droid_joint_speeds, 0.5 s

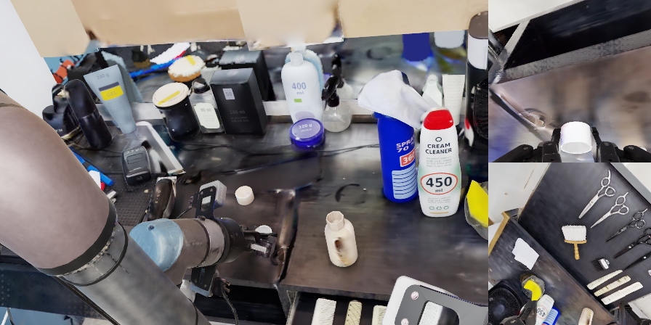R joints 89 -123 127 -123 -77 -59, 380 -121 332, 49 22 -85, -80 50 -33, 88. L joints 78 -54 134 -214 -81 -8, 594 356 18, 71 0 -71, 0 100 0, 35. Camera 87 -176 844, 53 54 -66, 54 -81 -23

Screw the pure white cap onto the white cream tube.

[0.09, 0.08, 0.09, -0.28, 0.06, -0.05, 0.00, 0.01, -0.16, 0.00, 0.16, -0.02, -0.01, 1.00]
